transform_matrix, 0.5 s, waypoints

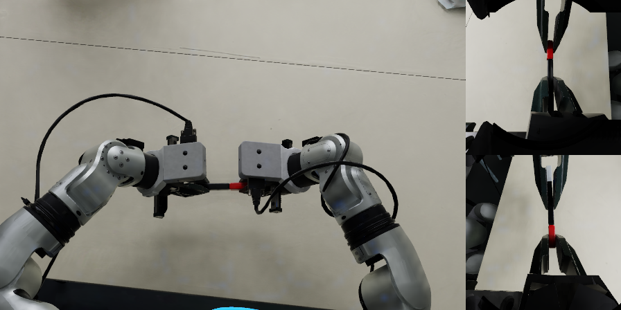R 308 23 56, -12 69 -71, 99 15 -3, 10. L 298 86 58, 11 -69 -72, -98 -18 2, 9. Camera 69 6 939, 31 5 -95, 15 -99 0
right matrix: -0.089 0.989 -0.122 0.308 0.709 0.149 0.689 0.023 0.699 -0.025 -0.714 0.056; gripper: 0.010
left matrix: 0.144 -0.984 0.107 0.298 -0.704 -0.178 -0.687 0.086 0.695 0.024 -0.719 0.058; gripper: 0.009

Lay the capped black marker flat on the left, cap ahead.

right matrix: -0.099 0.987 -0.124 0.306 0.699 0.157 0.697 0.040 0.708 -0.018 -0.706 0.055; gripper: 0.000
left matrix: 0.137 -0.985 0.105 0.298 -0.702 -0.171 -0.691 0.085 0.699 0.021 -0.715 0.058; gripper: 0.000
